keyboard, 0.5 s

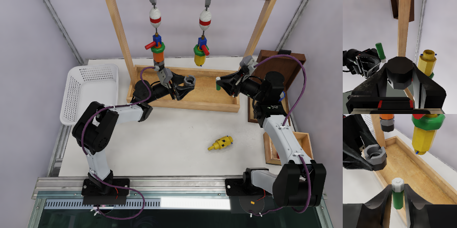R 176 654 526, -78 3 62, 62 -3 78, 18. L 57 703 551, 92 -23 32, -33 0 94, 47. Camera 948, -2 87 50, 100 2 0

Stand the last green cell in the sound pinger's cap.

R> a65 f7 w28 k1 q11 j5 x14 L> d1 x15
